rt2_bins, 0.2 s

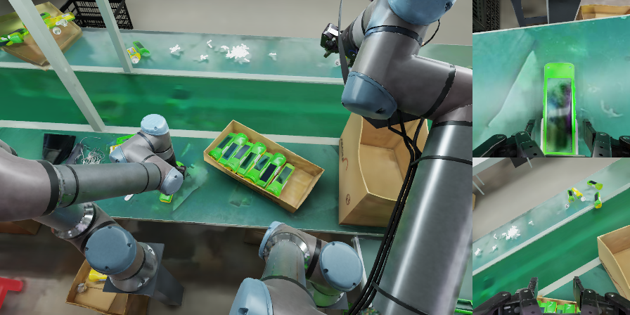R 397 -249 553, 65 1 -76, -38 -87 -33, 49. L 324 245 30, -5 1 -100, 13 99 0, 63. Camera -176 -35 936, 57 3 -82, 7 -100 1

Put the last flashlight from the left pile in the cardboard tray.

0 128 128 128 128 128 128 112 128 128 126 128 128 128 73
